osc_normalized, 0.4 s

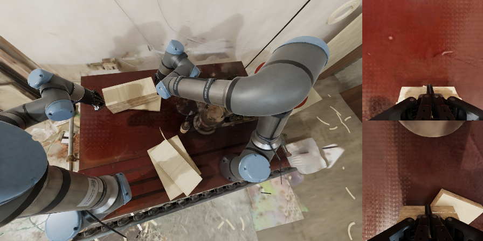R 561 -24 48, -6 35 -93, -98 -18 -1, 0. L 509 280 45, 7 -36 -93, 98 17 0, 0. Camera 97 5 776, 30 -18 -94, -22 -97 11

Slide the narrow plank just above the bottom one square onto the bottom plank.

[-0.003, 0.026, -0.037, 0.004, 0.003, 0.000, 1.00, 0.006, -0.025, -0.040, 0.000, 0.000, 0.000, 1.00]
